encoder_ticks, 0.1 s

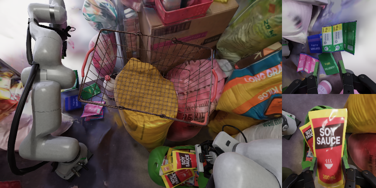R joints 31 -33 -27 -128 4 88 -116, 344 -255 417, -22 29 -93, 80 60 0, 54. L joints 33 54 18 -45 0 64 -79, 426 761 252, -53 -22 -82, 61 57 -55, 43. Camera 184 -80 1122, 34 25 -91, 59 -81 0
2405,1673,1736,590,2094,3052,728,54,2428,2658,2256,1540,2048,2782,1154,43

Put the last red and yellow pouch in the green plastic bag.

2415,1716,1748,551,2049,3100,712,15,2428,2658,2256,1540,2048,2782,1154,42
